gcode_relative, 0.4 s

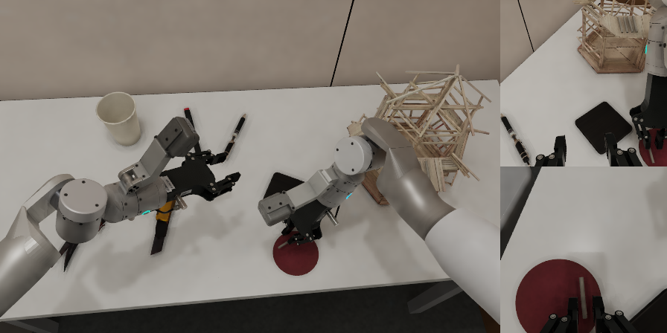R 477 -62 35, -23 39 -89, 86 51 0, 14. L 545 62 194, 51 -74 -44, -82 -57 0, 39. Camera 181 21 870, 48 0 -88, 1 -100 1

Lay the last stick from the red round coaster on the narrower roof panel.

T1 G91 G1 X-3.7 Y5.6 Z-15.5 A-0.1 B-0.2 C0.0 S0.0
T2 G91 G1 X0.0 Y0.0 Z0.0 A0.0 B0.0 C0.0 S40.1
